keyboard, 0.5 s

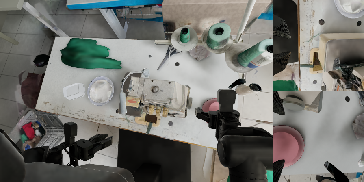R 148 773 75, 3 91 41, 100 1 -8, 95. L -327 715 -56, 39 87 30, 92 -34 -21, 31. Camera 858, -26 94 21, 97 26 0

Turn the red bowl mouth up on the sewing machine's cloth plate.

R> a2 f1 w21 l6 x24
